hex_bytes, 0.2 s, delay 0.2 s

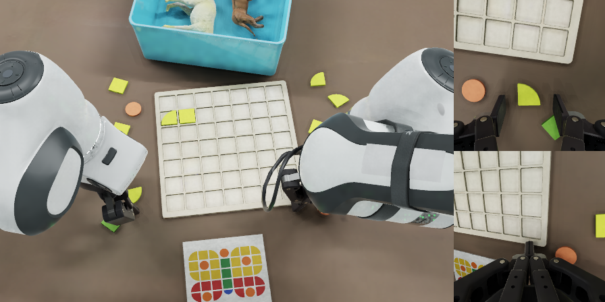R 104 841 347, -36 93 -2, 93 36 11, 0. L -146 845 361, 19 98 5, 24 0 -97, 54. Camera 860, 0 89 46, 100 0 0

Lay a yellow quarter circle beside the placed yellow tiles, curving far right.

800800800800800800FFD8068007F27F17F97FFE02
